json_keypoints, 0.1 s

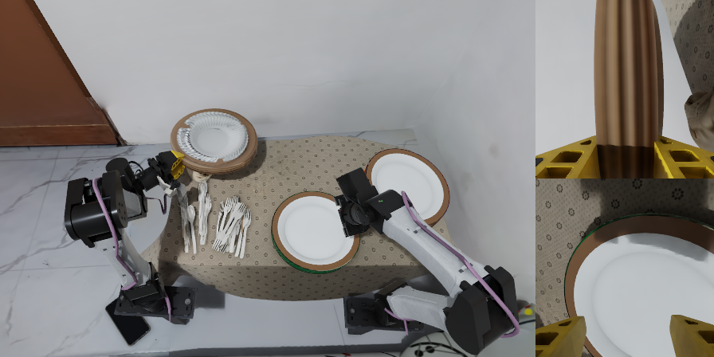R 236 -196 130, 38 6 -92, -87 -33 -37, 54. L 381 288 138, 69 -72 -8, -7 4 -100, 29. Camera -159 19 965, 51 1 -86, 5 -100 2
{"right": {"points": [190.4, -202.9, 240.7, 268.0, -184.1, 143.7, 203.6, -208.4, 115.9]}, "left": {"points": [297.9, 374.6, 147.8, 379.1, 289.3, 113.8, 382.5, 287.3, 163.0]}}

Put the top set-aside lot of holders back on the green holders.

{"right": {"points": [184.0, -238.0, 245.2, 265.5, -222.2, 150.8, 199.2, -240.0, 120.4]}, "left": {"points": [298.1, 374.7, 147.8, 380.1, 288.7, 128.4, 381.5, 287.9, 148.3]}}
